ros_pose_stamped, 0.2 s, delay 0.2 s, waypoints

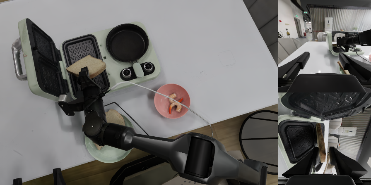R 448 101 144, 92 1 -40, 40 0 92, 28. L 183 287 187, 100 -4 -5, -4 -100 -2, 84. Camera 175 12 763, 26 -8 -96, -29 -96 1
right_pose: {position: {x: 0.4480, y: 0.1015, z: 0.1438}, orientation: {x: 0.588, y: 0.594, z: 0.392, w: 0.384}}
right_gripper: {position: 0.0277}
left_pose: {position: {x: 0.1827, y: 0.2871, z: 0.1865}, orientation: {x: 0.724, y: -0.021, z: 0.690, w: 0.008}}
left_gripper: {position: 0.0842}

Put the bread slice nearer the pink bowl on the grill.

right_pose: {position: {x: 0.4488, y: 0.1027, z: 0.1287}, orientation: {x: 0.588, y: 0.595, z: 0.394, w: 0.380}}
right_gripper: {position: 0.0697}
left_pose: {position: {x: 0.1827, y: 0.2870, z: 0.1866}, orientation: {x: 0.724, y: -0.021, z: 0.690, w: 0.008}}
